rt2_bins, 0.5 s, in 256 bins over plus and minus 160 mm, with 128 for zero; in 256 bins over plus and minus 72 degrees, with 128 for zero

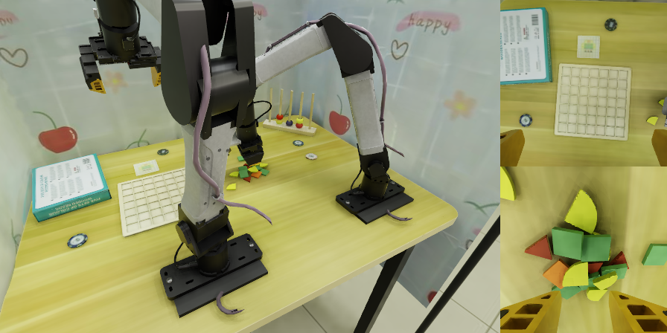R 258 4 54, 11 -17 -98, 98 -14 13, 35. L 274 281 312, 47 2 -88, 2 -100 -2, 94. Camera -331 327 474, 73 -40 -56, -48 -88 0

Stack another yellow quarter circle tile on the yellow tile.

0 125 125 114 124 132 127 164 128 128 128 128 128 128 0
